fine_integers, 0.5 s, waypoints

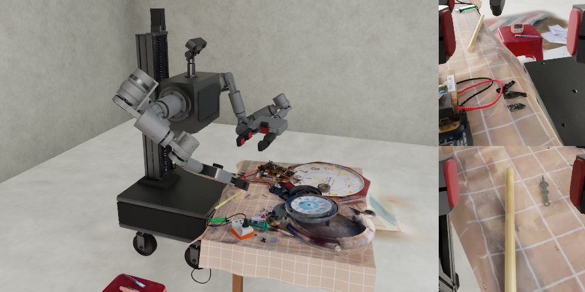R 400 -252 77, 22 81 -54, 97 -25 0, 106. L 367 73 150, -22 -95 -21, -97 23 -5, 106. Base. Camera 954 -1813 861, -35 87 -34, 93 37 0
39984,-25172,7725,-18524,-14315,-10153,10600,36728,7250,15028,11473,-15077,9867,10600,0,0,0

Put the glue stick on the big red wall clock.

39850,-26539,7473,-18526,-14573,-9955,10597,36728,7260,15012,11488,-15056,9881,10600,1,0,-3
